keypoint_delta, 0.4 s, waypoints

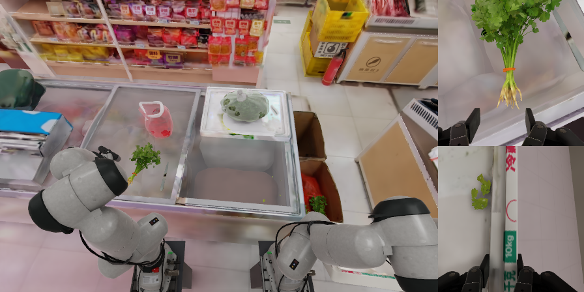R 789 1106 48, 25 67 -70, -8 -71 -70, 37. L -551 1087 536, 13 97 23, 87 0 -50, 61. Camera 1255, 0 83 55, 100 1 0

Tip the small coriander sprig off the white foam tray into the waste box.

R504477513497474475503526526 L500499499503501499495501503
